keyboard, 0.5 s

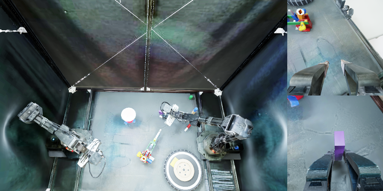R 158 1164 420, -61 70 37, 46 -7 89, 14. L -223 1016 96, 47 84 -27, -53 1 -85, 22. Camera 1238, 2 90 44, 100 -2 0

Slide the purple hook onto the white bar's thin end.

R> d4 f30 s75 k9 e5 j12 x14
